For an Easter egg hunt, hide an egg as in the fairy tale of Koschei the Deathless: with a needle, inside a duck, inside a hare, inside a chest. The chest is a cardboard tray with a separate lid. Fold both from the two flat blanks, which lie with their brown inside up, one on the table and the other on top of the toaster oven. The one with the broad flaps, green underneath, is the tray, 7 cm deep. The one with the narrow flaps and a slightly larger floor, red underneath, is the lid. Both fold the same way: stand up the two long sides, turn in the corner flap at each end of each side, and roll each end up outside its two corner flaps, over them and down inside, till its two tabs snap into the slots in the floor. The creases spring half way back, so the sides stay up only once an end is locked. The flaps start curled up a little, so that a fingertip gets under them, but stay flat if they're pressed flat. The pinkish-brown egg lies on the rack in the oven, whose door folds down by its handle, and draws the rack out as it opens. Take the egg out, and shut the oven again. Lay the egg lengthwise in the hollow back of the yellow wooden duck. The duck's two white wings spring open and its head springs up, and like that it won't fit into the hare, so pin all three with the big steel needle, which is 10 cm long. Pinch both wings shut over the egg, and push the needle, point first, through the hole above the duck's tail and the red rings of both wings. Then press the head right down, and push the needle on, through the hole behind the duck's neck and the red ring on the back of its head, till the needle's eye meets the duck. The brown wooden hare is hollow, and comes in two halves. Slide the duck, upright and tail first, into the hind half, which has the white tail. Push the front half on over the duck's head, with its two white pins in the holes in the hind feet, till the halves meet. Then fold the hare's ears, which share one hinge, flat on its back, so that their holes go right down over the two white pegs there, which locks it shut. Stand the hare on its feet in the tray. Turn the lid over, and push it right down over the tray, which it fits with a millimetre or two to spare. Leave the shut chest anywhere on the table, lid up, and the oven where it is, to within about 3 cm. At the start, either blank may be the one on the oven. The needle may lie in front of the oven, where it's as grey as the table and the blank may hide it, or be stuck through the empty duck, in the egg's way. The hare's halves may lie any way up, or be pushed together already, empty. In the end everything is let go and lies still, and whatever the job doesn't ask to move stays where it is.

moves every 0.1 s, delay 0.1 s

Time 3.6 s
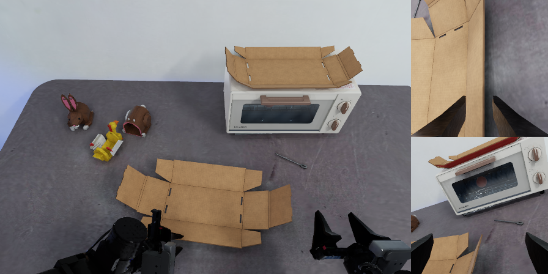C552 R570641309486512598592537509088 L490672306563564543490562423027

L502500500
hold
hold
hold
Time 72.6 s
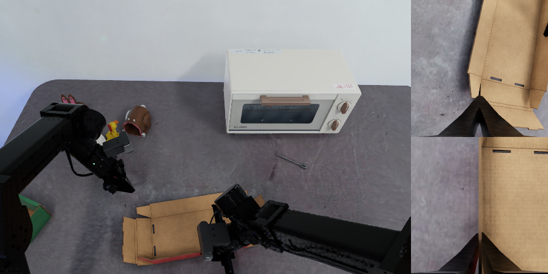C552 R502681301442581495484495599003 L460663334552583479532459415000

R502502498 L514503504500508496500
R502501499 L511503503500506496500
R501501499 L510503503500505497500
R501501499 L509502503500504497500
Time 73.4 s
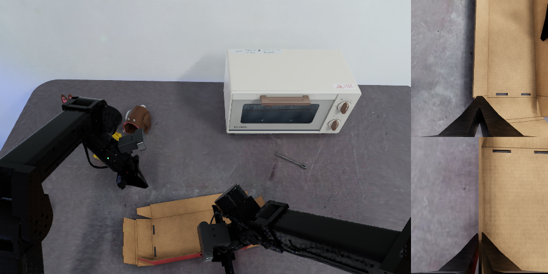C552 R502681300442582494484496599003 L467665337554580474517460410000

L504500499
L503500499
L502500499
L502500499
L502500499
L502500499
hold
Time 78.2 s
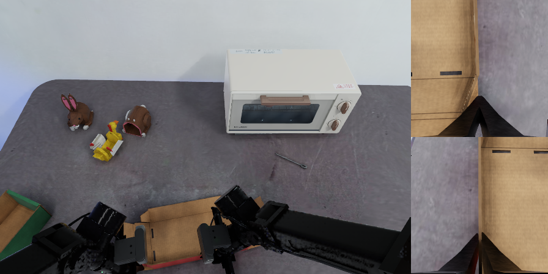C552 R502681299442581492482497598003 L467680293540591505516498401000

R501501505 L501497516503500499500
R500501505 L500497517503499499500
R500501505 L500497512503499499500
R501501505 L503497510503500499500
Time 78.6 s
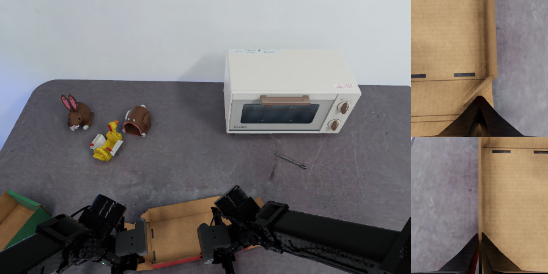C552 R502681299442581492482497598003 L467680296540591505516498401000

R501501505 L505497510503500499500
R501502505 L506497511503499499500
R501501505 L507497512503499499500
R500501505 L506497512503499499500
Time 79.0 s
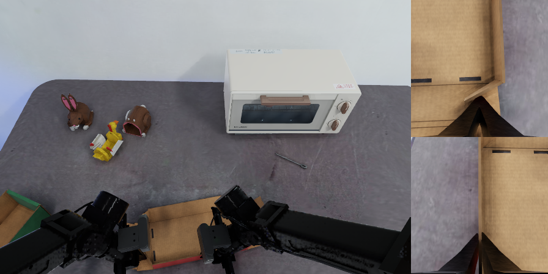C552 R502681299442581492482497598003 L468680298540591504515498401000

R500501505 L504497510503499499500
R501501505 L502497507503499499500
R501502505 L502497505503499499500
R501502505 L502497505503499499500
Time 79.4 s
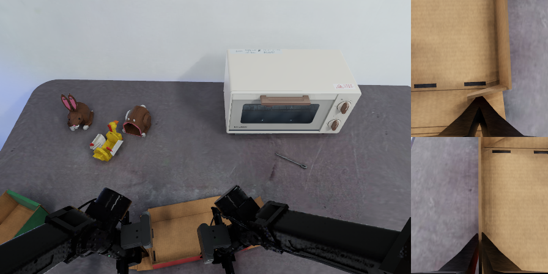C552 R502681299442581492482497598003 L469680300541591504515498401000

R500501505 L502498505503499499500
R500501505 L501498505503498500500
R500501505 L500499504
R500501505 L500500502
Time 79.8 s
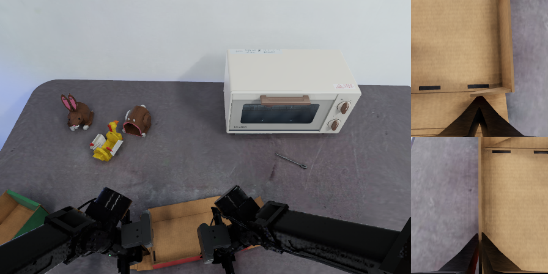C552 R502681299442581492482497598003 L470680301541591507516500401000

R500501505
R500501505
R501501505
R501501505
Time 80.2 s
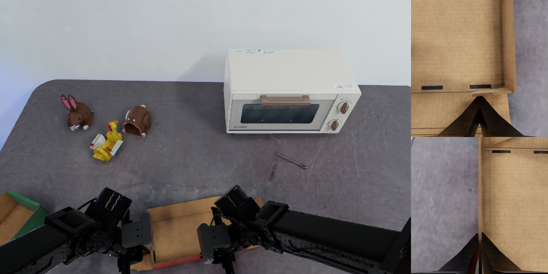C552 R502681299442581492482497598003 L470680301541591508517501401000

R501502505
R501502505 L493489508500500497540
R500501505502502500498 L487478516501500495540
R500501505503502500498 L488477515501501494540
R500500506503502500498 L486485516500502493540
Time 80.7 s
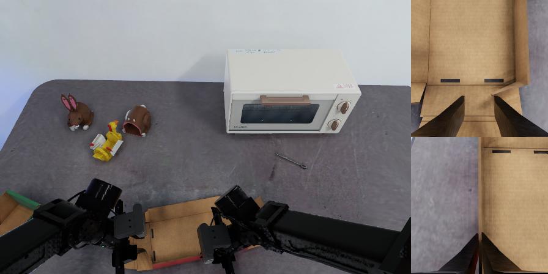C552 R502681299442581492482497598003 L467675306544589510519502402037

R500500506503502500498 L481491521500501491533
R500500506503502500498 L480492525501501491518
R500500506503502500498 L477493522502502489505
R500500506503502500498 L474494520502502487500
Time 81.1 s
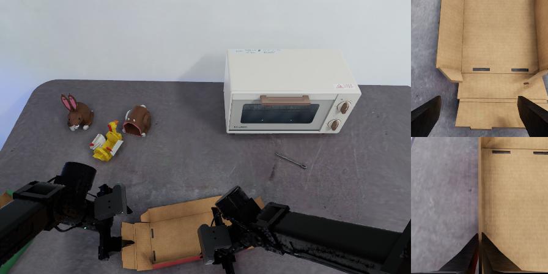C552 R502681299441581493482496598003 L459671315553584512520501402076

R500500506503502500498 L477495515502502487500
R500500506503502499498 L478505504503503484500
R500500506502502499498 L477514495504503481500
R500501505502502499498 L485512493502503486500
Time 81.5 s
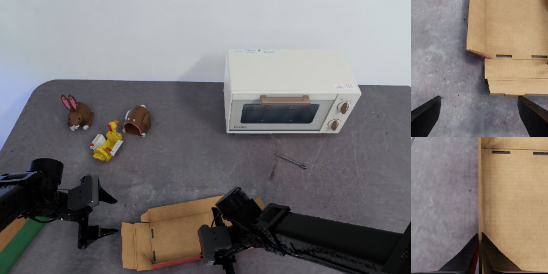C552 R502681299441580493482495598003 L448672320567573515521500402076

R501502504502502499498 L502516497503503488500
R501501505502502499498 L512525500503502487500
R500500506502502499498 L513531501503501487500
R500501505502502499498 L508517502503500492500
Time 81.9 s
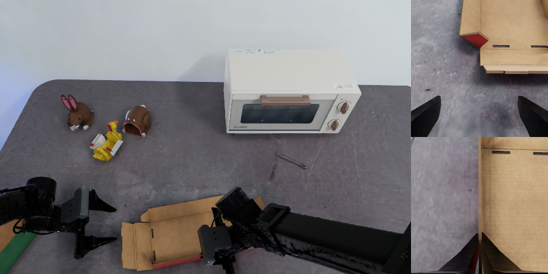C552 R502681299441580493482495598003 L448682319578561515519499402076

R501502505502502499498 L504503502502500496500
R501501505502502499498 L507498501
R500501505502502499498 L512499500
R500501505502502499498 L515499501
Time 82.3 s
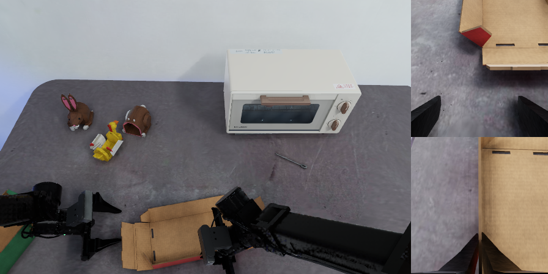C552 R502681299441580493482495598003 L450685320580558516519502402076

R500501505502502499498 L515500502
R501501505502502499498 L515500502498501499500
R501501505502502499498 L515499501497502500500
R500501505502502499498 L514498501495507503500
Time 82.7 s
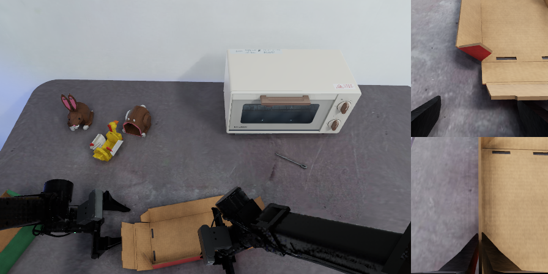C552 R502681299441580493482495598003 L456684321580557515517501401076

R500501505502502499498 L512498501493511506500
R501501505502502499498 L512498498492513507500
R501501505502502499498 L513497496492514507500
R500501505502502499498 L512496496494514510505
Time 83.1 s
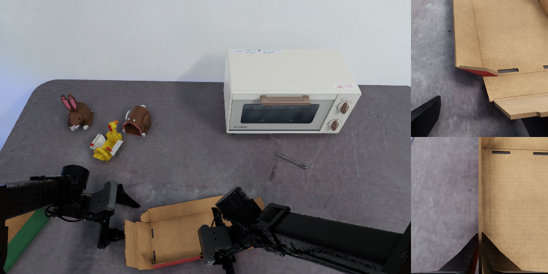C552 R502681299441580493482495598003 L461684323576564501504496400076

R500501505502502499498 L510495495496515512505
R500501505502502499498 L509496495498515512500
R501501505502502499498 L509497494498515512500
R501501505502502499498 L509497492497515510500
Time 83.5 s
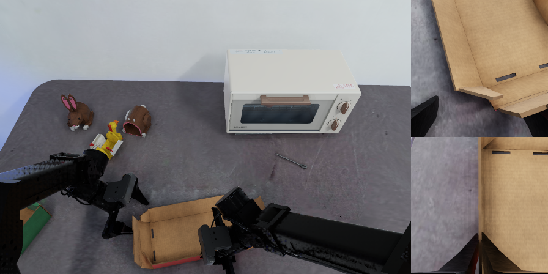C552 R502681299441580493482495598003 L465682324563576486486494401080

R500501505502502499498 L509497491497515509500
R500501505502502499498 L506497487499513507500
R501501505502502499498 L505497483501510505500
R501501505502502499498 L503496483503505502500
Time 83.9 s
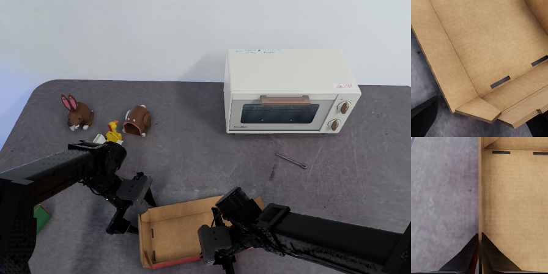C552 R502681299441580493482495598003 L467682322550584478469493405080

R500501505502502499498 L502495486504501500500
R500501505502502499498 L503496486502500498500
R501501505502502499498 L502498487
R501501505502502499498 L502499486497499499500
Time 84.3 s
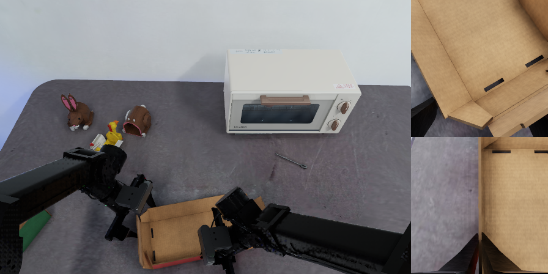C552 R502681299441580493482495598003 L468680320549586485467502405081

R501501505502502499498 L503498484496499499500
R501501506502502499498 L503498482496499499500
R501501506502503499498 L504498482496499498500
R501501506502503499498 L504499483495499498500
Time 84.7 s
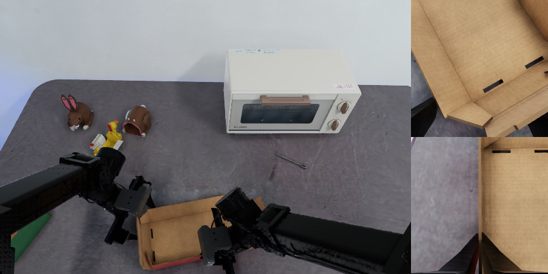C552 R502681298441580493481495598003 L468679319549586489469506405081

R501501506502503499498 L503500485493500498500
R501501507502503499498 L503500486493501499500
R501501507502503499498 L503500486493501499500
R501501507502503499498 L503500486493501498500
R501501506502503499498 L503499486493501498500
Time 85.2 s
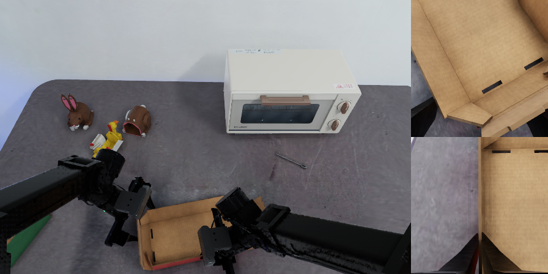C552 R502681298441580493481495598003 L468679318549586491470507405082

R501501506502503499498 L503499486493501498500
R501501507502503499498 L503499491495500499500
R501501507502503499498 L502499495498500499495
R501501507502503498498 L502499498499500499495
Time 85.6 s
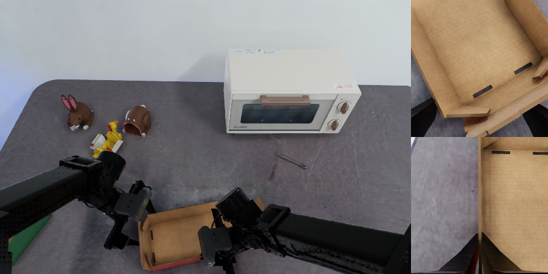C552 R502681298441580493481495598003 L468679315550586485470501405081

R501501507502503499498
R501502507502503499498
R501501508502503499498
R501501508502503499498 L503499499497493497500
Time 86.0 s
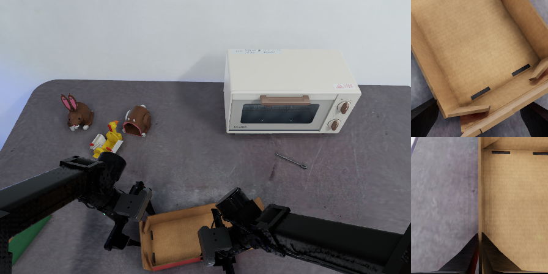C552 R502681298441580492481495598003 L468679315550585485469501405078

R501501508502503499498 L506498496493486496500
R501501508503503499498 L507496496488485494500
R501501508503503499498 L507495497484486494500
R501501508503503499498 L506493498481489493500
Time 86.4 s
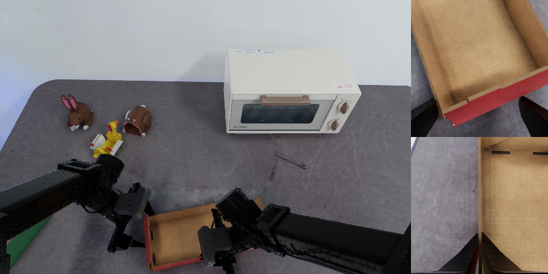C552 R502681298441580492481496598003 L470679314556582484483493402078

R501501508503503499498 L505492498480491492500
R501501508503503499498 L507492499482489493500
R501501508503503499498 L510492500483488494500
R501501508503503499498 L511496502491487499500
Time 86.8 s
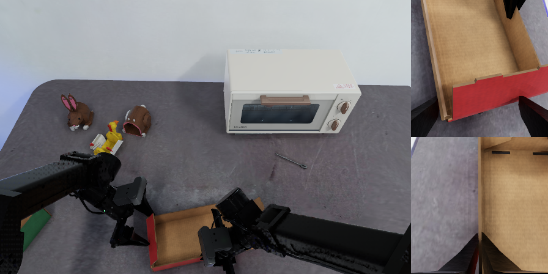C552 R502681298441580492481495598003 L471677313565571474495469405078

R501501509503503499498 L510500505499487502500
R500501509503503499498 L509502505502489504500
R501502508502503499498 L506504506505493510500
R501501509503503499498 L504507506507496517500
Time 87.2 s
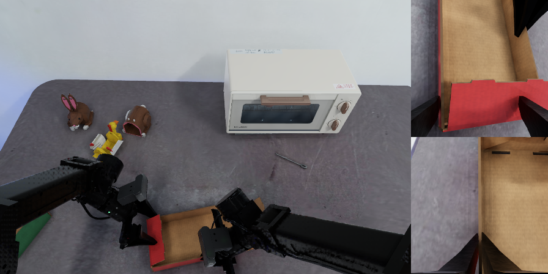C552 R502681298441580492481496598003 L475676313567572480510464407078

R500501509503503499498 L502509505507500521500
R500501509503503499498 L499509506507501523500
R501501509503503499498 L496508506505501516500
R501501509503503499498 L495506506503500509500
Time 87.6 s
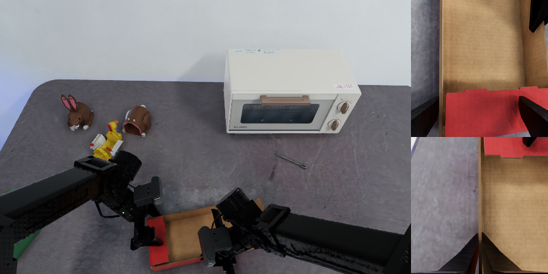C552 R502681298441580492481496598003 L477677314550585484516473405077

R501501509503503499498 L494504505502499504500
R500501509503503499498 L494504506503499504500
R500501509503503499498 L494505506503499504500
R501501509503503499498 L494505505503499504500
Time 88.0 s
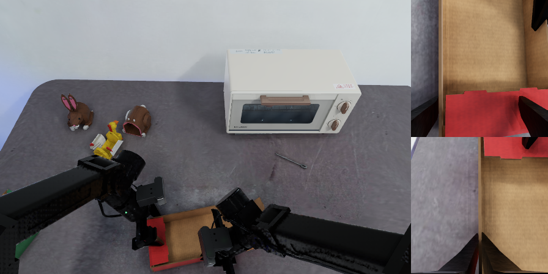C552 R502681298441580492481496598003 L477678314548586484517473405077

R501501509503503499498 L494504505503499504500
R501502509503503499498 L495503505503500503500
R501502509503503499498 L496502504502500502500
R500501509503503499498 L497501504
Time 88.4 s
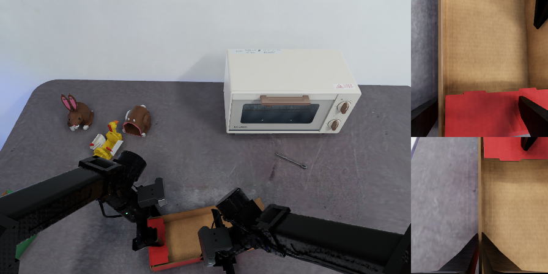C552 R502681298441580492481496598003 L477678313546587484517474405077

R500501509503503499498 L498501504
R501501509503503499498 L499501503
R501501508503503499498 L500500503
R501501508503503499498 L500499503
